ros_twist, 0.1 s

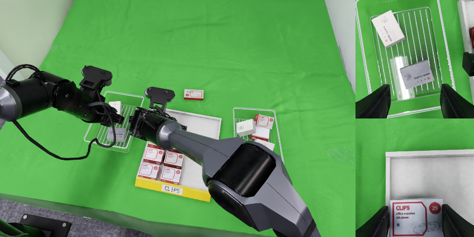R 372 65 47, 51 -2 -86, -6 -100 -1, 50. L 326 211 129, 34 -9 -94, -22 -97 1, 48. Camera 12 -38 689, 51 8 -85, 15 -99 0

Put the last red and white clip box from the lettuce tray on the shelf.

right_twist: {linear: {x: 0.006, y: 0.006, z: 0.002}, angular: {x: 0.03, y: -0.01, z: 0.00}}
right_gripper: {position: 0.045}
left_twist: {linear: {x: 0.000, y: 0.000, z: 0.000}, angular: {x: 0.00, y: 0.00, z: 0.00}}
left_gripper: {position: 0.049}
